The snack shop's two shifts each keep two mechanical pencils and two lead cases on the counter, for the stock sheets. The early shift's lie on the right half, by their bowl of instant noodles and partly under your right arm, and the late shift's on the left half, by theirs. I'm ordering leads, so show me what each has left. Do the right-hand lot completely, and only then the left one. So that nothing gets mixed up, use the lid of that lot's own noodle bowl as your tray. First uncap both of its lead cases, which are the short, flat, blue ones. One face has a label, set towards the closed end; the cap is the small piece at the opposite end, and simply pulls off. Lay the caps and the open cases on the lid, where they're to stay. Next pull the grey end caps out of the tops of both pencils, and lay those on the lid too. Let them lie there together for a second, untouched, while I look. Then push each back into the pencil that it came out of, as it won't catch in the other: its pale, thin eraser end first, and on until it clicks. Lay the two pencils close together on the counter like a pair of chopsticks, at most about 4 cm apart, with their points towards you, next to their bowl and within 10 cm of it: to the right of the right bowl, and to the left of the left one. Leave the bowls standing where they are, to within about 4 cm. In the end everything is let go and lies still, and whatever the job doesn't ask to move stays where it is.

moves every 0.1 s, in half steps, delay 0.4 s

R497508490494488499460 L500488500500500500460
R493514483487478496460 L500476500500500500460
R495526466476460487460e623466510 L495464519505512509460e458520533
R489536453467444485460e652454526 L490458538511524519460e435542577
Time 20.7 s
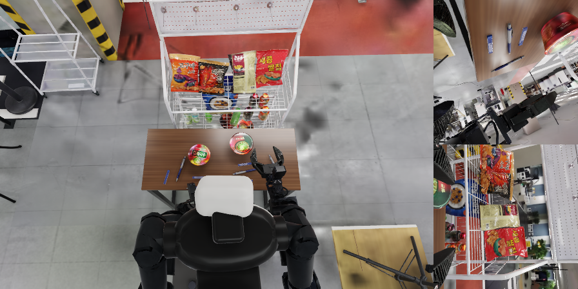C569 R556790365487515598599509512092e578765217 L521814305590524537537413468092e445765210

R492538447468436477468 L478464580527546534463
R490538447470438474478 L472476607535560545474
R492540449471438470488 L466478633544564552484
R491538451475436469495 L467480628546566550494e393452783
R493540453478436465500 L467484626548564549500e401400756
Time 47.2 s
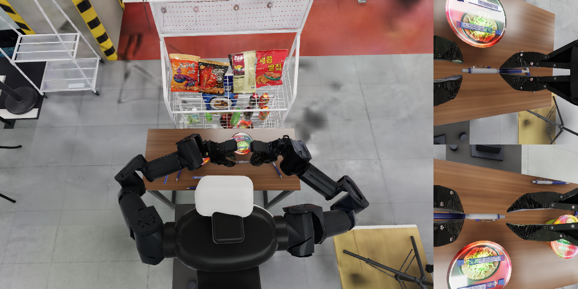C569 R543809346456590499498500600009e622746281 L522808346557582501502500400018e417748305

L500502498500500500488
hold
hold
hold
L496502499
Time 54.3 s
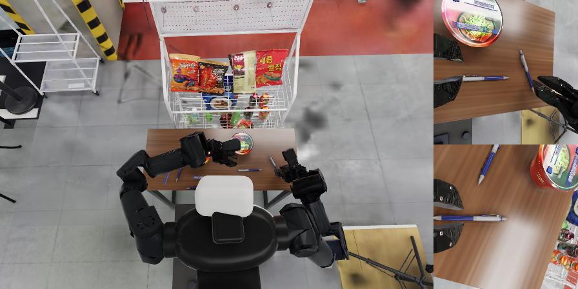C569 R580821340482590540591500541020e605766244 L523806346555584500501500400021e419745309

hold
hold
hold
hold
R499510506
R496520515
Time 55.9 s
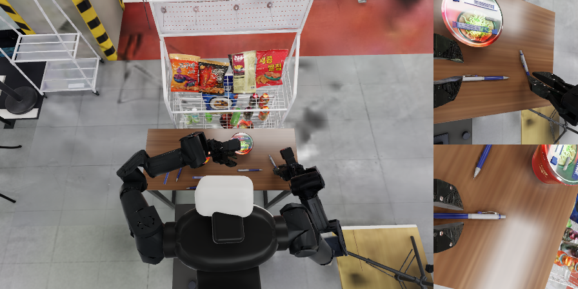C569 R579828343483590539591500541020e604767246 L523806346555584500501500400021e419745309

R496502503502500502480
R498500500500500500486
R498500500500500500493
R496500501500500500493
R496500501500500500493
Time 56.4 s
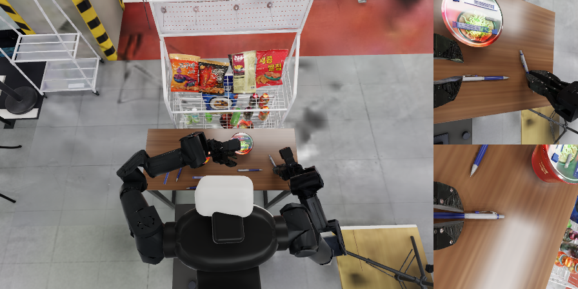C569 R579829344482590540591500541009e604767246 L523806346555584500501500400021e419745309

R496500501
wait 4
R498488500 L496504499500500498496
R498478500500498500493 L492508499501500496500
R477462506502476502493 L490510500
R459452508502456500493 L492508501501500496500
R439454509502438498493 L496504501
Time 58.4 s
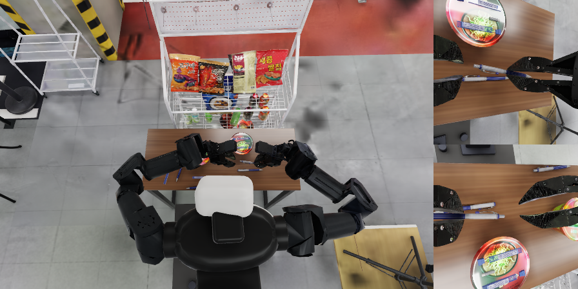C569 R545810346456590501503500600009e625741280 L522807346557582501501500400018e416746306

hold
hold
L506508499
L512516498500498498500
L514518496
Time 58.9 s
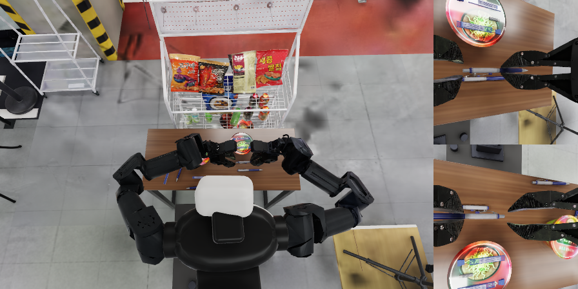C569 R543809346456590499498501600009e624741284 L522808346557582501501500400018e416746306

L512516496
L508508501500498500482
L504504501500498500482
L500502500500500500488
hold
hold
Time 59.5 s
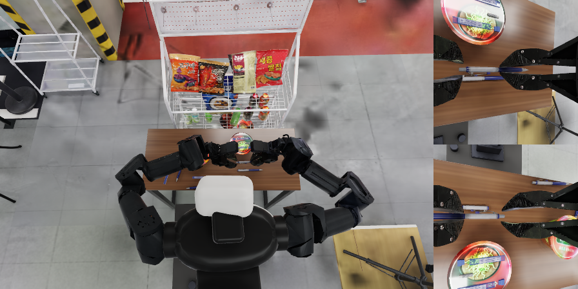C569 R543809346456590499498501600009e624741284 L524810346558581501502500400013e417748305

hold
L494500501
L490500502
L486500500
L484502500
L484500500
L486500498
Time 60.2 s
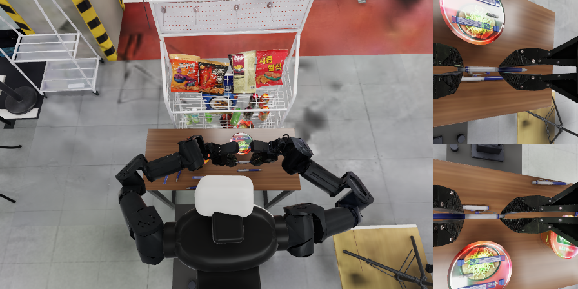C569 R544809346456590499498501600009e624741284 L523811346558581501502500400005e417748305

L488500498
L490500498
L494498499
hold
hold
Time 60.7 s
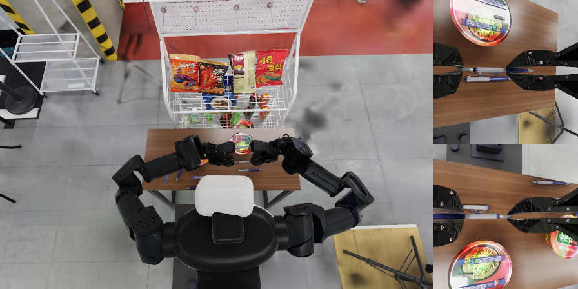C569 R544809346456590499498500600009e624741284 L520811346558582502502500400005e414747304

hold
L509494519
L516490540
L530484580
L538480605
L539488611
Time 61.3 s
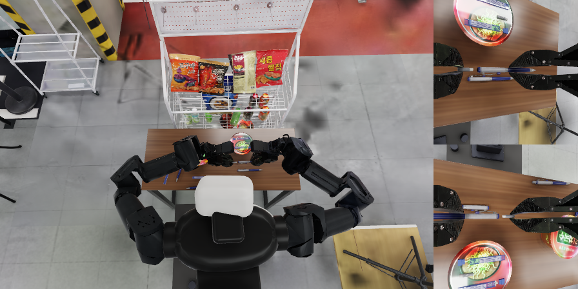C569 R544809346456590499498500600009e624741284 L519811346558581501502500400005e416746306

L534498604501500504496
L520524566
L508538537
L497538509
L500526498
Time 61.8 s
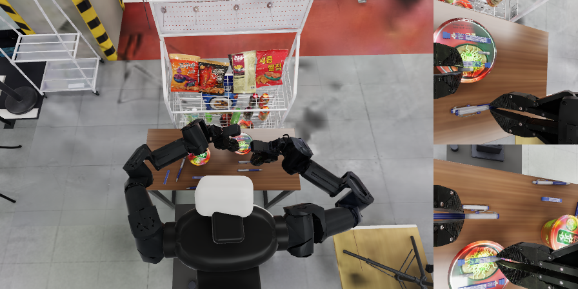C569 R544809346456590499498500600009e624741284 L529808371558581501501500400005e428742314

L504510497500500500514
L502504500500500500511
L500502502500500500508
hold
hold
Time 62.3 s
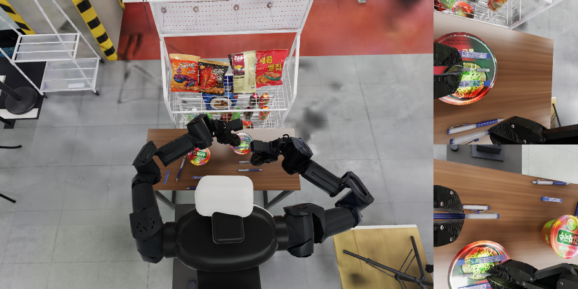C569 R544809346456590499498500600009e624741284 L530814373557582500501500400008e434742316

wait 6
L500486500
L500472500
L496472501
L488482502
L482492501
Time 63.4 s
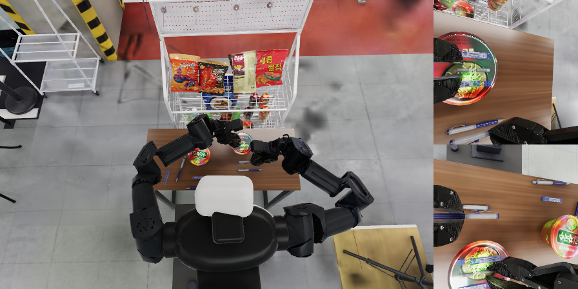C569 R544809346456590499498500600009e624741284 L530814373557582500501500400013e434741317

L482492503500500498500
L488492502
L496496501
hold
hold
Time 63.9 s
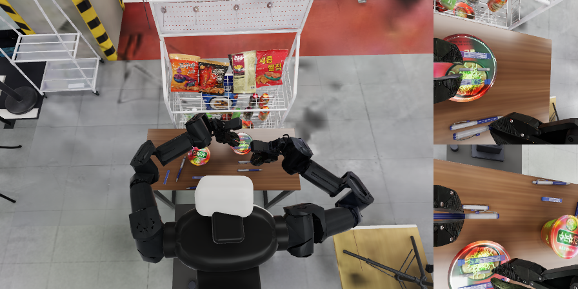C569 R544809346456590499498500600009e624741284 L527810373557582500501500400013e432740317

hold
hold
hold
hold
hold
hold
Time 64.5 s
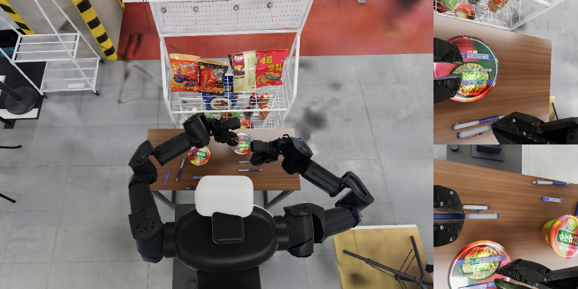C569 R544809346456590499498500600009e624741284 L527809373558582500501500400013e430740317

hold
hold
hold
hold
hold
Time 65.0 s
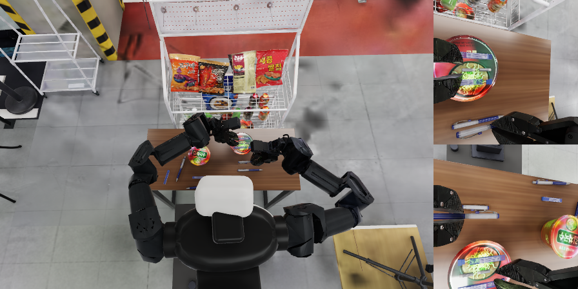C569 R544809346456590499498500600009e624741284 L527809373558582500501500400013e430740317

L504506499500494500500
L508512499500490500500
L511516494500492500500
L513514494500494500500
L512512496500494500500
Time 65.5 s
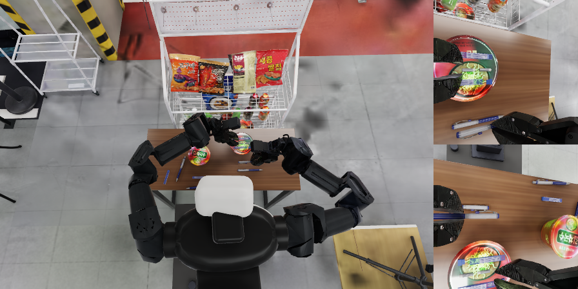C569 R544809346456590499498500600009e624741284 L527810374558582502503500400013e431741316

L510512497500494498500
L508508497
L506508497
L506506499
L504506499500500500486
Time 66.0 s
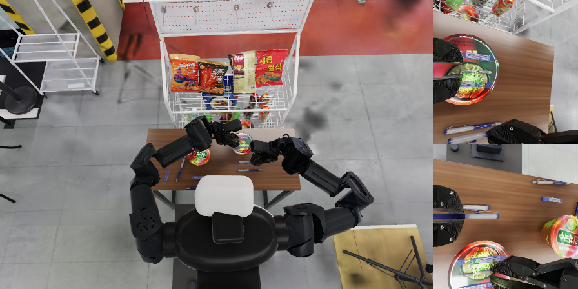C569 R544809346456590499498500600009e624741284 L529813373558581506510500400013e432743315

L502504500500500500487
L500504500500500502491
L500504498
hold
hold
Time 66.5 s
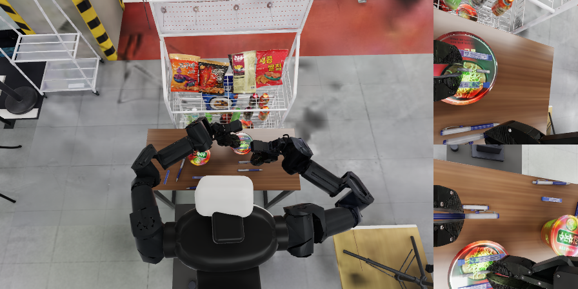C569 R544809346456590499498500600009e624741284 L530814373558581506510500401005e432744314

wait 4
R500506500502500512493 L500496498
R502512502502500524493 L500490498
R512522502498504525493 L500480500
R512522502498504525493 L500472502
R508514501498502514493 L497474494501502496496
R510510502 L491480483501502492496
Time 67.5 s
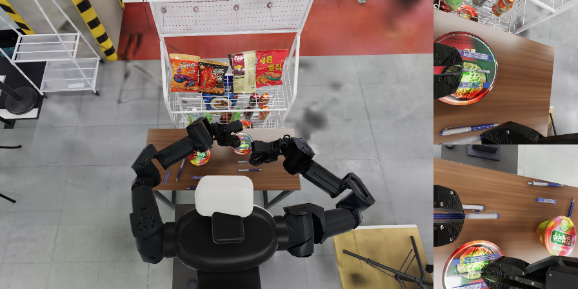C569 R542810346446584499497499600009e625741281 L529814373557582506510500401005e432744314

L475490453500504486496
L465492428501506480496
L456496412501508478496
L457494405500508476496
L472494421501506480496
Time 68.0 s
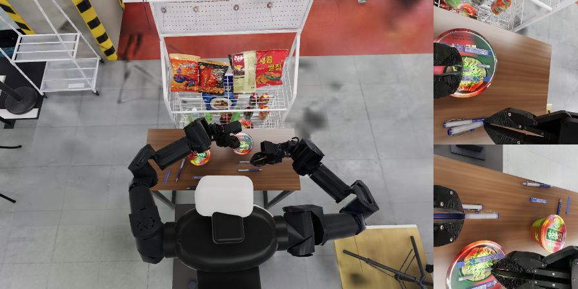C569 R544812346439579499498501600009e627741277 L527810368561579505508500400005e425745310

L483496440502506484496
L503492469500504490496
L507496491
L510492502
L505490503
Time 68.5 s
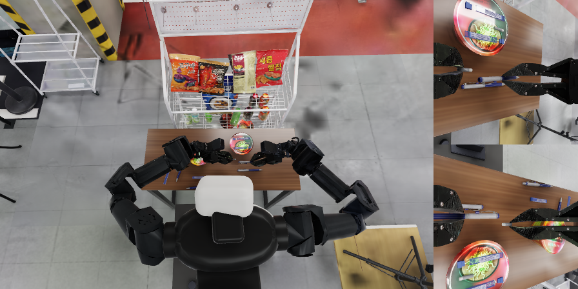C569 R544812347439579499498500600009e627741277 L519810347574567501502500400005e408749296

L501492504
L501492504
L501492506
L501492506
L501494504
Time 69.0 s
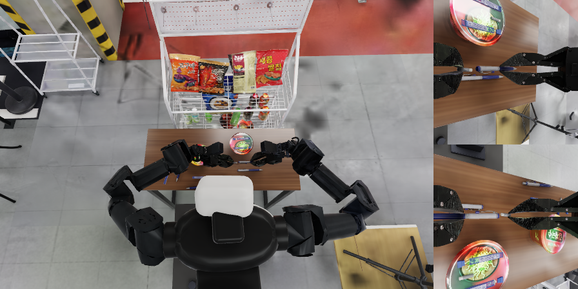C569 R544812347439579499498500600009e627741277 L520811346574567501501499400005e406750294

L500496502
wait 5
L502498500
L506494499
L506496499
L508498499
L508502499
L510502498
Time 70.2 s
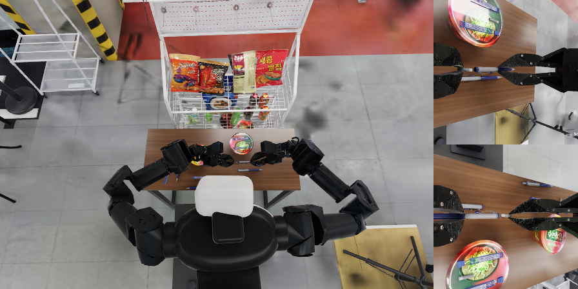C569 R544812347439579499498500600009e627741277 L520810346575567501502500400005e406750294

L508504499
L504506499
L504506499
L504506499
L504504499
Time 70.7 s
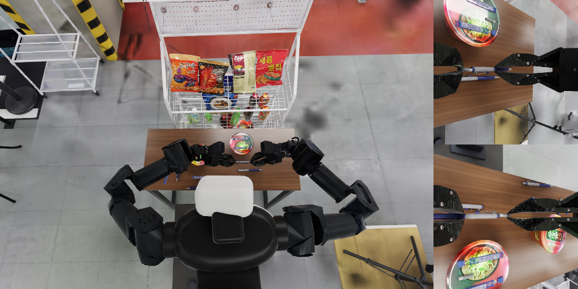C569 R544812347439579499498500600009e627741277 L522809346575566501502500400005e407750295

L504504499
L504502499
L504502499
hold
hold
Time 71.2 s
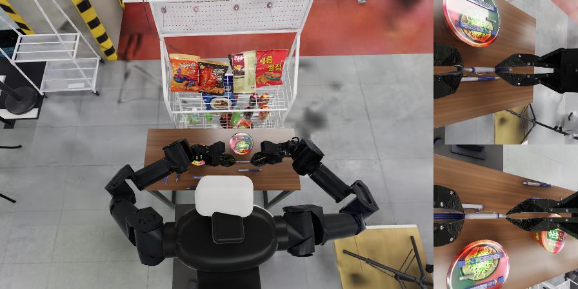C569 R544812347439579499498500600009e627741277 L522810346575566501502500400005e408751295

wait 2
L500498500502500510496
L502494500501498520496
L504488499500494526496
L502488502498492527496
L504488501499496522496
L505488503501496518496
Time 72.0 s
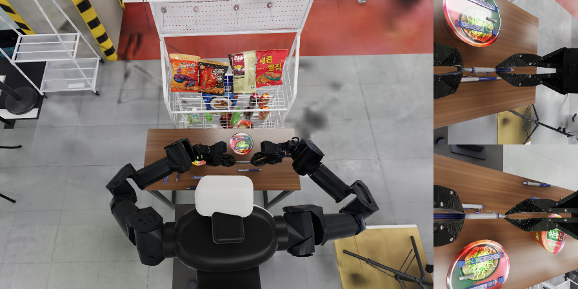C569 R544812347439579499498500600009e627741277 L522810346570572502503500400005e410750298

L506492499500498512496
L505494495
L503496495500500502496
L503496493
L506496497499500508496
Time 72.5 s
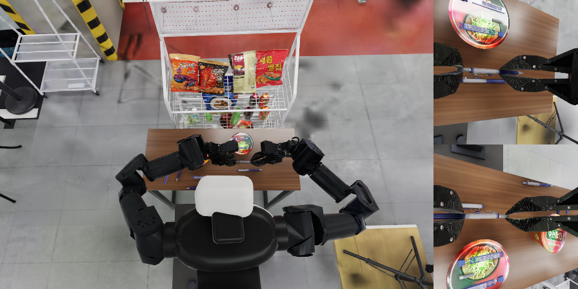C569 R544812347439579499498500600009e627741277 L523809346555584504508500400005e418748306

L508496501498500512496
L510496502499502508496
L506496499
L504496497
L504498497
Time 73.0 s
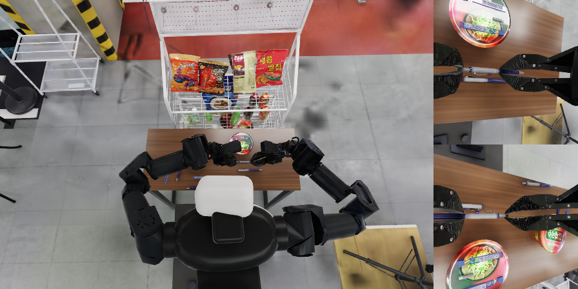C569 R544812347439579499499500600009e627741277 L523809346549587504508500400005e422747308

L504498497
L504496497
L504496497
L504498497
L504498497
L504498497
L504498499
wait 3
L496502499500500488496
L490504500501500478496
L482508501502500484496
L486508500
R504502501 L490506502
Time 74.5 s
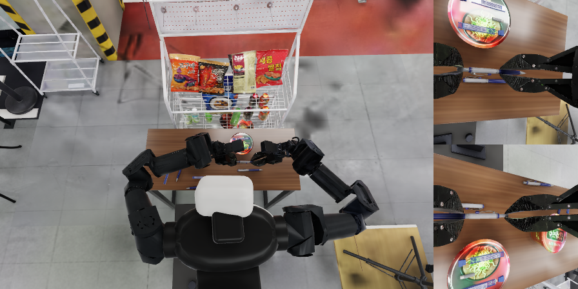C569 R544812347439579499498500600009e627741277 L524808346551586503507500400005e423747309

R504502501 L492506501
L494506501499498504496
L494506503499498506496
L495506505499498508496
L493504507499498506496
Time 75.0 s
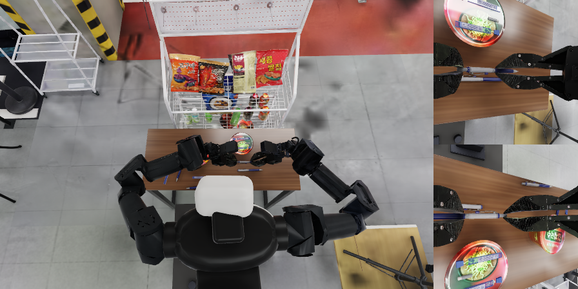C569 R543812346439579499498500600009e627741277 L523808346558581504506500400005e418748305

L493504509
L495506505500498510496
L498506502500498516496
L496506503502498512496
L494506501
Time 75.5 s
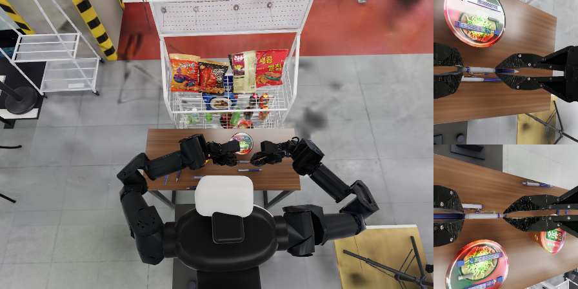C569 R544812347439579499498500600009e627741277 L524808346556583503506499400005e420748307

L490506502
L490506502e494492503
L490506502
L490506503
L492506503
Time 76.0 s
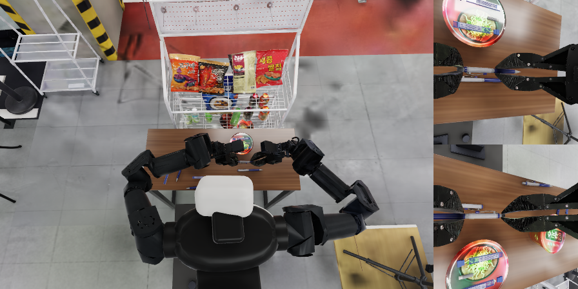C569 R544812347439579499498500600009e627741277 L525808346551586504507500400005e423747309

L492506503
L492504503
L494504503
L496504503
L496502503
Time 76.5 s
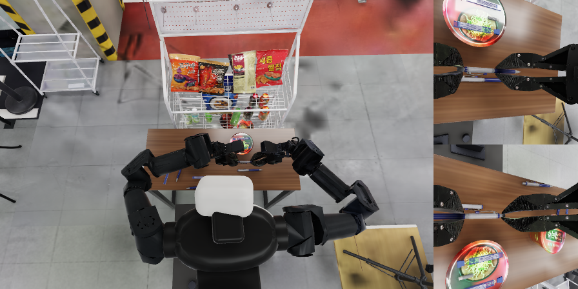C569 R544812347439579499498500600009e627741277 L525808346551586504507500400005e423746310

L496502501
hold
hold
hold
hold
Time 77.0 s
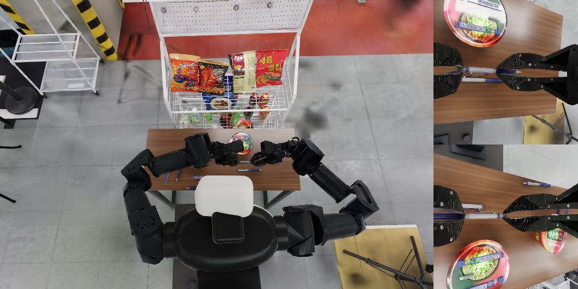C569 R544812347439579499499500600009e627741277 L524808346550586504507500400005e423746310

L502498500498500510496
L506494499497500523496
L512492500499502520496
L514494500500502512496
L512496500
L514498500e508482513
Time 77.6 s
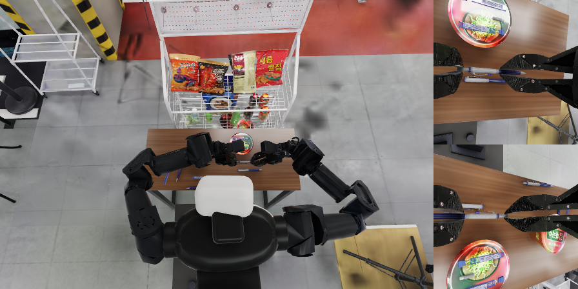C569 R544812347439579499498500600009e627741277 L524808346541591503508500400005e427744313

L512498498e502482512
R496498499 L508496499
R496498499 L508496499
R496498499 L510496498
L510496498
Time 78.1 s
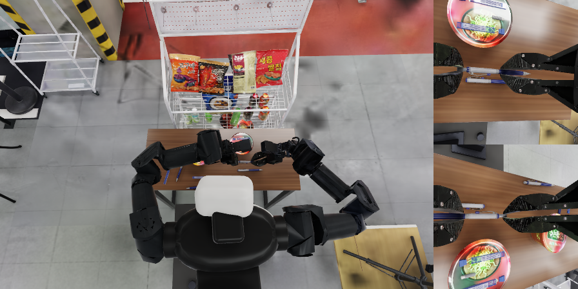C569 R544812347440580499499500600009e627741277 L525808347537593503508500400005e433741317

L508496499
L508496499
L508496499
L506496497
L506496497
L506496499
L506496499
L506496499
L506496497
L506496497
L506496499
L500498498
L496500499501502496496
L496500499
L502502500e495482509
L506502499498502502496e508476515
L506500501
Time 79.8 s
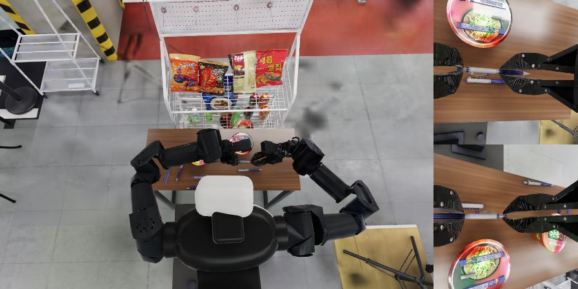C569 R544812347439580499499500600009e627741277 L524808347538592503507500400005e433740317

L508502501502500498496
L508500499
L506500499e496494503
L506498499e499490504
L506498499
